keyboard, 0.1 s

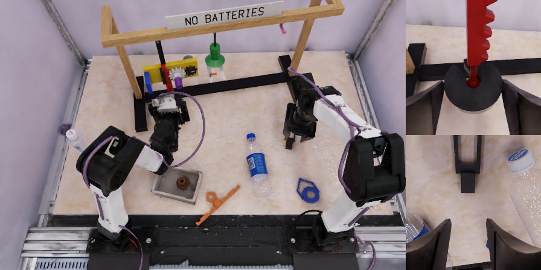R 272 869 473, 6 97 24, 97 -1 -22, 42. L -138 827 593, -3 -4 100, 100 -5 3, 68. Camera 960, -3 87 49, 100 4 0

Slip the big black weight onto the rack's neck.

L> x3
